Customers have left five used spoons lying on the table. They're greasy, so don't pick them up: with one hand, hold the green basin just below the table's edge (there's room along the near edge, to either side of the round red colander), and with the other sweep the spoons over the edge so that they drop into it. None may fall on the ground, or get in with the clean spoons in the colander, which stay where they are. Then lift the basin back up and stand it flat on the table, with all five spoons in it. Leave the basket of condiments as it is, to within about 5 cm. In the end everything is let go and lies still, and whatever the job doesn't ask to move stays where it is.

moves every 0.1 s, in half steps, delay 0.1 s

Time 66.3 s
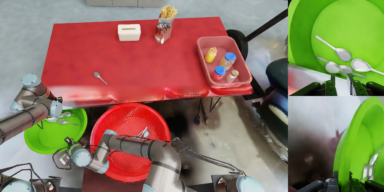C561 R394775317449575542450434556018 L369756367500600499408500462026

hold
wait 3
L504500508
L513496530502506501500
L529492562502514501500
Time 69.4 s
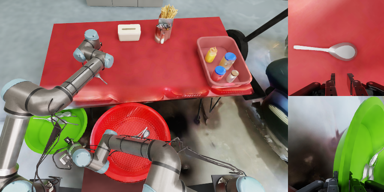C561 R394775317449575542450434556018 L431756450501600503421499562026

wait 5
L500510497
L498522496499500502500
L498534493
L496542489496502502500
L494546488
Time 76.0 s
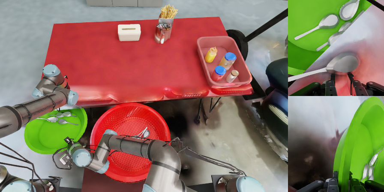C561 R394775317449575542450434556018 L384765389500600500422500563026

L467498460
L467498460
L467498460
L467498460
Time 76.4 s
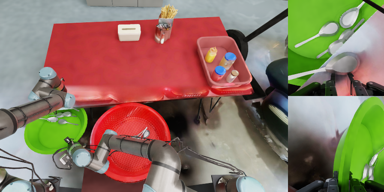C561 R394775317449575542450434556018 L380765384500600500422500563026

L469498461
L467498460
L467498460
L467498460
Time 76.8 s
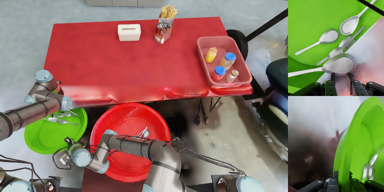C561 R394775317449575542450434556018 L376765379500600500422500563026

L467498460
L467498460
L469498461
L468496463
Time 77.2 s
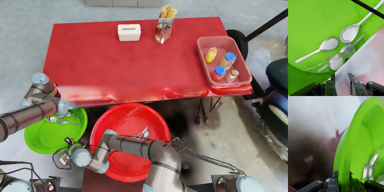C561 R394775317449575542450434556018 L373765375500600500422500563026

L469496464
L473494467
L475494471
L478486473
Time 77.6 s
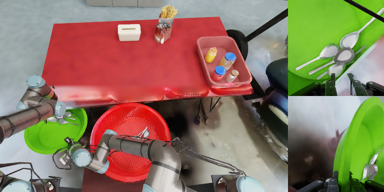C561 R394775317449575542450434556018 L369764371500600500422500563026

L481476476
L481468478
L483462480
L484458481
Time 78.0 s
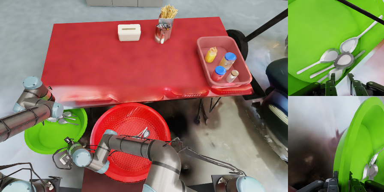C561 R394775317449575542450434556018 L367762368500600500422500563026

L488456483
L490466487
L493476490
L495486494
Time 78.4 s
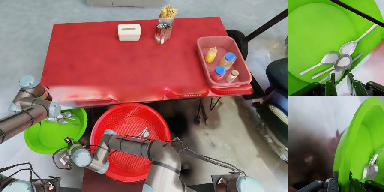C561 R394775317449575542450434556018 L366758366500600500422500563026

L497492498
L498494499
L498496499
hold
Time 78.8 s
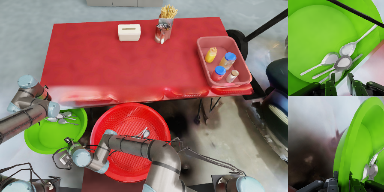C561 R394775317449575542450434556018 L365756366500600500422500563026

hold
R501500488 L496488502503496500500
R502500477 L492478504504492501500
R504500465 L491468506506488499506
R504500458 L488464506507486498506
R505498454 L487460508510486497509
R505498451 L487458508510484497509
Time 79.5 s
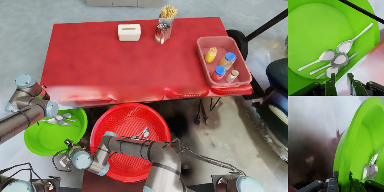C561 R394775313449575542449434556018 L364753366501600502419499559029

R505498451 L487458508510484497508
R505496451 L487458508510484497505
R505496451 L487458508510484497506
R505496451 L487458508508486496505
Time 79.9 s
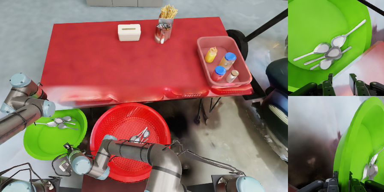C561 R395776307449575542449434556018 L363747367502600507416498554036

R504496448 L487456508508486496507
R504496448 L486456509510486497506
R504496448 L486456509510484497507
R506496449 L486456509510484497506
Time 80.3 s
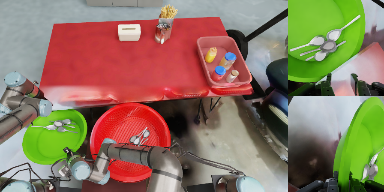C561 R395775302449575542449434556018 L361743368503599510413497549040

R505492451 L487458508510484497507
R505488454 L487458508510484497506
R505480456 L487458508510484497507
R505472461 L486458509510484497506
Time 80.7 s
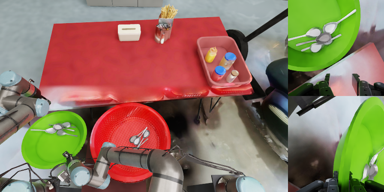C561 R396775297449575542449434556018 L360738369503599514410497543046

R503464467 L486456509510486497507
R502458474 L486456509510486497506
R500454483 L486456509510486497507
R501452488 L484456508510484497506
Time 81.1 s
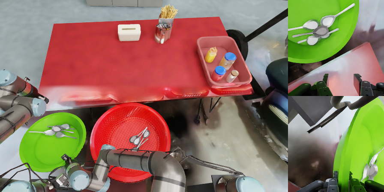C561 R396771293449575542450434556018 L358733370503598518407496538051

R502450494 L484458508508484496507
R501450496 L485458506508484496506
R501450498 L487458508508484496507
R501450498 L487458508510484497506
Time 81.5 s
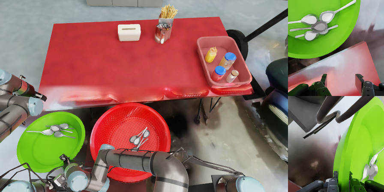C561 R396765292449575542450434556018 L356728371503598522405496532057

R501450498 L487456508510486497507
R501450498 L487456508510486497505
R501448498 L486456509510486497507
R500448500 L486456509510484497505
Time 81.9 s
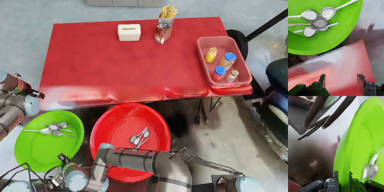C561 R396760292449575542450434556018 L355723372503597526403496526063

R500448500 L486456509510484497506
R500448500 L486458509510484497506
R500448500 L484458508510484497507
R498446499 L484458508510484497505
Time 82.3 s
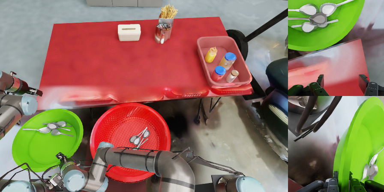C561 R396754292449575542449434556018 L353717373503595530402497519068

R498446499 L484456508510484497507
R498446499 L486456509510484497506
R498446499 L486456509510486497507
R500446500 L486456509510486497505
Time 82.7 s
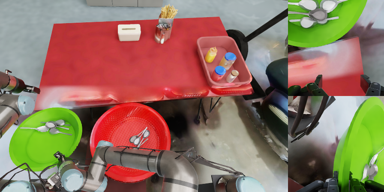C561 R396748292449575542449434556018 L352712374502594533401497513074

R500446500 L486456509510486497507
R500446500 L487456508510484497506
R500448500 L487456508510484497506
R498448499 L487456508510484497506
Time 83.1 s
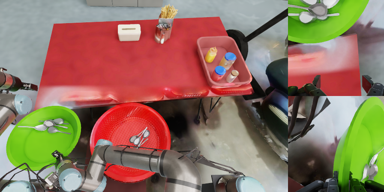C561 R396742292449575542449434556018 L350707375501593537400498507080

R498446499 L484458508510484497507
R498446499 L484458508508484496506
R500458500 L488468506507488498500
R500470500 L492478504504492498500
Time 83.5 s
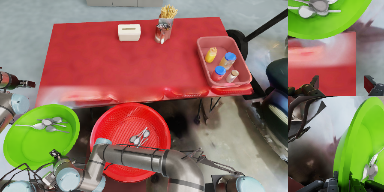C561 R396736292449575542449434556018 L348702376500591541400500500086

R500480500 L496486502
R500488500 L497492500
R498492499 L497496500
R498494499
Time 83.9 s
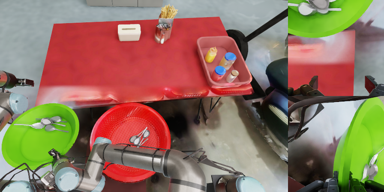C561 R396734292449575542449434556018 L348700376499591542400500498087

R498496499
R500496500
hold
hold
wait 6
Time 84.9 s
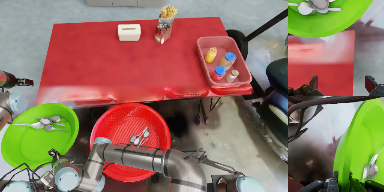C561 R396733292449575542450434556018 L348700376499591542400500498087

hold
R499506524
R500518596500496500490
R510536698500490500490
R528556817503486500490
R529550780503488500490
R526538715504490501490
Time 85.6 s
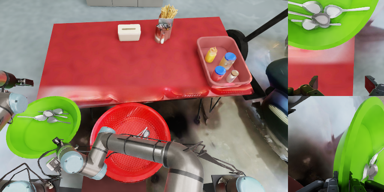C561 R397736311448575540448434554018 L348700376499591542400500498087

R551544767506488502490
R542534703506490502490
R581544797509486504490
R570536736508490503490
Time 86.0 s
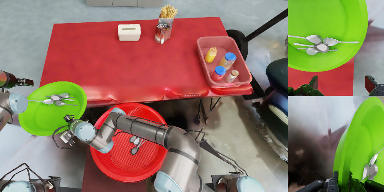C561 R402741340446574539446433551018 L348700376499591542400500498087

R609542800514486505490
R589532733509490504490
R620536769514488505490
R594526701512492504490
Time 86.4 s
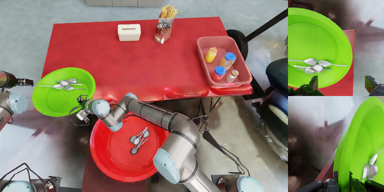C561 R412745372442572539444430545018 L348700376499591542400500498087

R609526708514490505490
R597522674512492504490
R575518627509494502490
R550512583506496502490
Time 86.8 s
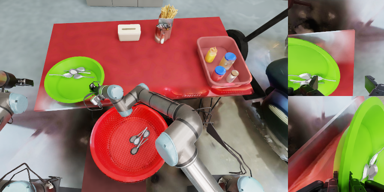C561 R424748397440568541444427540018 L348700376499591542400500498087

R528508546
R513506522
R506504512
R502504507
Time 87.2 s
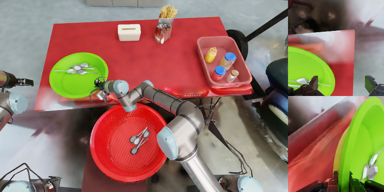C561 R429749404439567541444426538018 L348700376499591542400500498087

R502504504
R500504503
R500504503
R500504503
R500504503
R500504503
R499504502
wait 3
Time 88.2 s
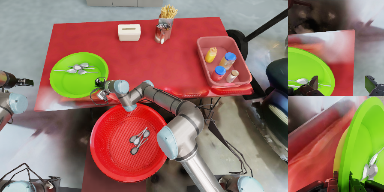C561 R429749405438567541444426537018 L348700376499591542400500498087

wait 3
R501506498
R501512498
R501516498
R501520498
R501522498
R501522498
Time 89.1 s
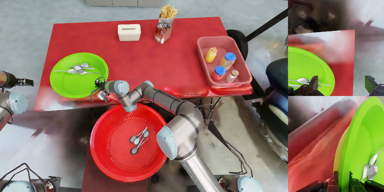C561 R429751405438567541444426537018 L348700376499591542400500498087

R501520498
R501520498
R500518500
R500516500
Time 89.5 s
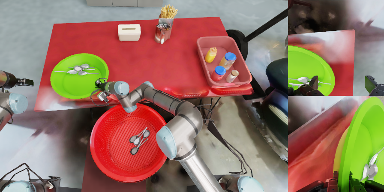C561 R429753405438567541444426537018 L348700376499591542400500498087

R500514500
R500510500
R500508500
R500508500
